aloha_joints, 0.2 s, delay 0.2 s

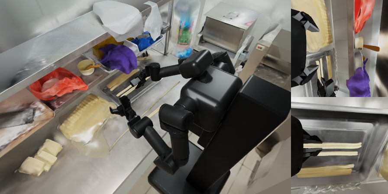R joints -50 -21 68 -79 20 48 47, 568 -80 33, 41 15 -90, 91 -4 41, 16. L joints 18 10 2 -135 9 38 -4, 459 216 187, 95 -16 -27, -17 -99 0, 107. Camera -191 644 1171, 42 -47 -78, -75 -67 0
[0.315, 0.182, 0.033, -2.360, 0.155, 0.656, -0.077, 1.00, -0.881, -0.375, 1.190, -1.383, 0.341, 0.833, 0.817, 0.15]

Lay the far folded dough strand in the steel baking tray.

[0.315, 0.182, 0.033, -2.360, 0.155, 0.656, -0.077, 1.00, -0.877, -0.361, 1.189, -1.355, 0.339, 0.818, 0.804, 0.09]
